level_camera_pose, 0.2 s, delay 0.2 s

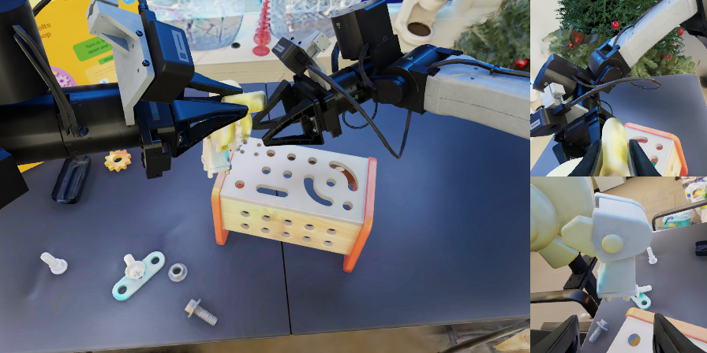R 5 384 338, -89 18 -43, -35 35 87, 48. L -31 249 251, 92 18 35, 30 24 -92, 17. Camera 631, 1 83 56, 100 -1 0
R501596334411518457465535587048 L492562313592518535530524408017

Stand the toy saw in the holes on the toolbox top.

L494564313592519533528524407003
